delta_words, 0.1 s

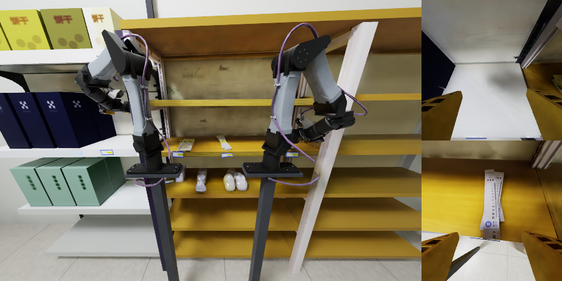R 446 209 616, -9 66 75, 99 1 11, 93. L -505 55 724, 1 56 83, 100 -1 0, 93. Camera 264, -1 31 95, 100 2 0

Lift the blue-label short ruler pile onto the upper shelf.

R right 6 up 8 away 12 tipaway 3 ccw 1
